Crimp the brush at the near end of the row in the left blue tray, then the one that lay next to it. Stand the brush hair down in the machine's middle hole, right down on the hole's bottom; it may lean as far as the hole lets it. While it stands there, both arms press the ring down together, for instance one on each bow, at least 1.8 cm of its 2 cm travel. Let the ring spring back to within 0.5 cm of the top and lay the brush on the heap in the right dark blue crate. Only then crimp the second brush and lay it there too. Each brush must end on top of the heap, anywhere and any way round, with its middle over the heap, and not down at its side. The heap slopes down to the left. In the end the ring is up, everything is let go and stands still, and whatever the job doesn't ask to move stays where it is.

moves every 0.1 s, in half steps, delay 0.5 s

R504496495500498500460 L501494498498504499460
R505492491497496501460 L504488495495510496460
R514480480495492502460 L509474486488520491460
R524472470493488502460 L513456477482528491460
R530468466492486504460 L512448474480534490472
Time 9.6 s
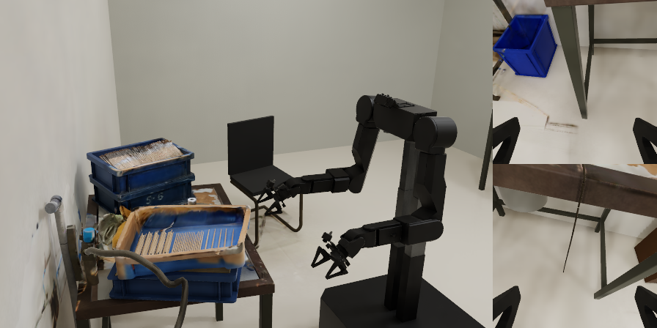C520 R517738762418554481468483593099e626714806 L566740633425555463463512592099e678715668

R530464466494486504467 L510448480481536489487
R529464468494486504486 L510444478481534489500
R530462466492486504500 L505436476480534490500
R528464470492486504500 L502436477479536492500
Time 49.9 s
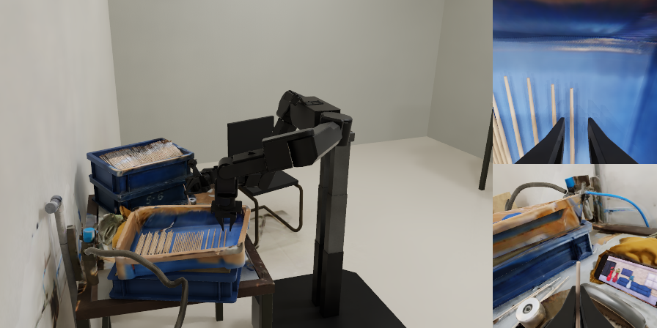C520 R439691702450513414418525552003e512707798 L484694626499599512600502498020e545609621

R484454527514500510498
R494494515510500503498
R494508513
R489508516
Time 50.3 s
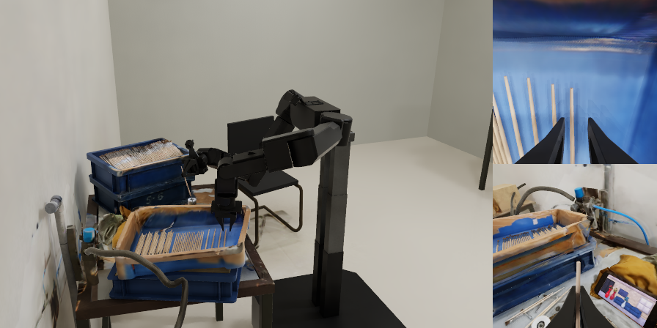C520 R437671701455521413414516548003e502700796 L484694626499599512600502498020e545609621

R489508518
R489508518
R489510518
R492508512
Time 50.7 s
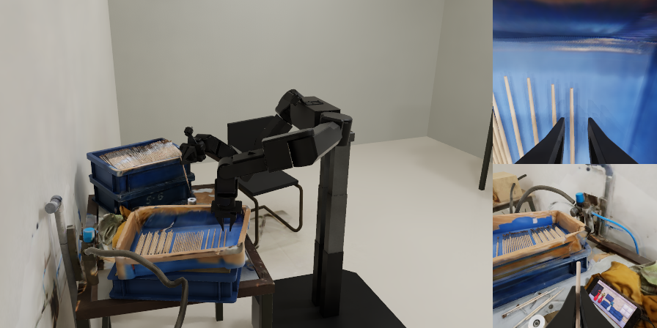C520 R436661703456525414412508547003e495694797 L484694626499599512600502498020e545609621

R496504505
hold
hold
hold
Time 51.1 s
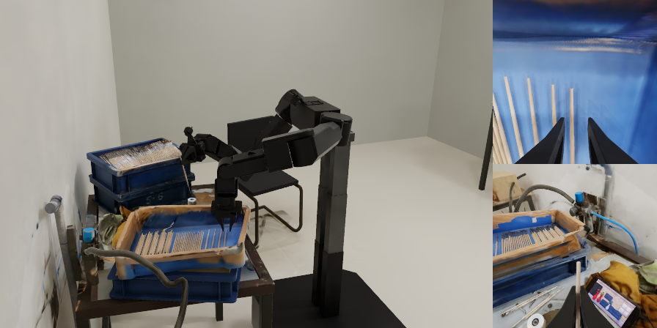C520 R435662704455526414412507548003e495694797 L484694626499599512600502498020e545609621

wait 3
R499496504504498501498
R498490508510496503498
R491472516520492510498
R490460520528488512498
R484452525531488515498
R482454526533488514498
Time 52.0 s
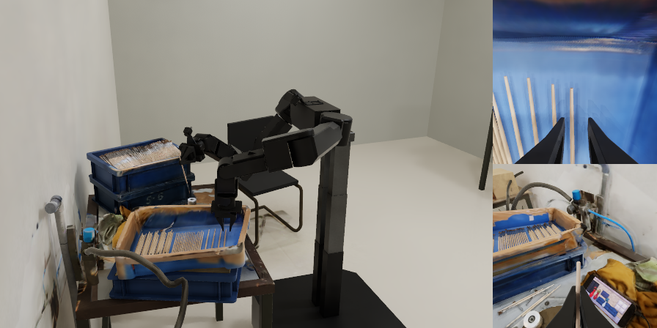C520 R435662705456527414412507548003e494693799 L484694626499599512600502498020e545609621

R484460527534488512498
R482460526533488514498
R481462528534486512498
R480466527534488512498e455400533
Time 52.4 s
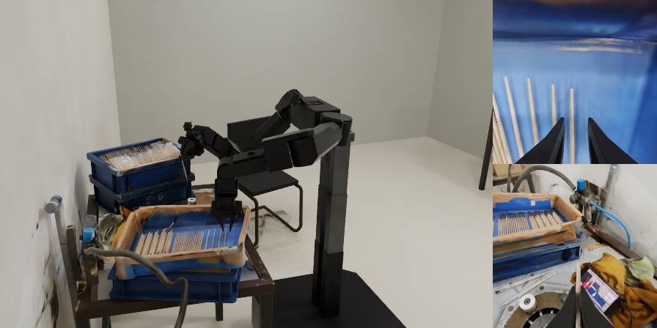C520 R435656709460539417409492540003e486684803 L484694626499599512600502498020e545609621

R472476538536490513498e462398543
R471490550540488514498
R467504555536490511498
R470512554535490510498e489420545
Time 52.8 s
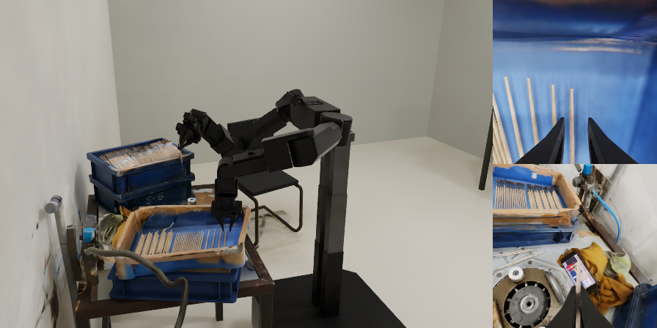C520 R433649714465554424406477527003e477671807 L484694626499599512600502498020e545609621

R469514558535490510498e492412550
R463510568538490513498
R468510561534490512498
R472514554535490510498
